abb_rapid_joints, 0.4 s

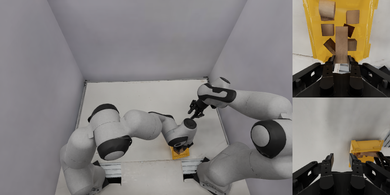R joints -13 -14 -37 -153 20 127 22, 355 -290 168, -20 41 -89, -97 -20 13, 37. L joints -4 26 -12 -118 -4 143 -125, 142 -204 82, -13 -3 -99, 18 -98 1, 28. Camera -151 49 1168, 55 -2 -84, -3 -100 1
T_ROB_R: MoveAbsJ [-13.1,-14.4,-37.0,-152.8,19.9,127.5,22.5], vmax, fine, tool0;
T_ROB_R: g_MoveTo 36.7;
T_ROB_L: MoveAbsJ [-4.4,25.8,-12.3,-118.2,-3.5,143.0,-125.4], vmax, fine, tool0;
T_ROB_L: g_MoveTo 28.3;

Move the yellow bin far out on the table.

T_ROB_R: MoveAbsJ [-13.1,-14.4,-37.0,-152.8,19.8,127.5,22.5], vmax, fine, tool0;
T_ROB_R: g_MoveTo 36.8;
T_ROB_L: MoveAbsJ [-2.9,15.8,-13.0,-121.1,-6.1,135.3,-123.3], vmax, fine, tool0;
T_ROB_L: g_MoveTo 0.1;
